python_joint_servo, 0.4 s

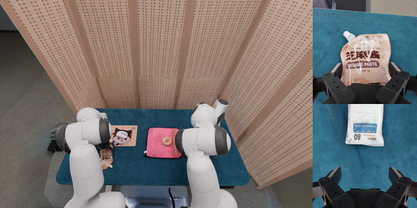R joints 34 35 -54 -113 37 129 108, 578 -419 122, 0 1 -100, 23 97 1, 85. L joints 11 34 6 -116 1 105 140, 365 381 17, -70 -15 -70, -22 98 0, 82. Camera -78 1 1098, 68 1 -73, 4 -100 2
right.servo_j([0.587, 0.604, -0.943, -1.981, 0.639, 2.251, 1.892])
right.gripper.move(0.085)
left.servo_j([0.196, 0.595, 0.112, -2.032, 0.009, 1.829, 2.447])
left.gripper.move(0.082)

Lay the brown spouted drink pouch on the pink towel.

left.servo_j([0.197, 0.596, 0.111, -2.032, 0.007, 1.840, 2.448])
left.gripper.move(0.039)
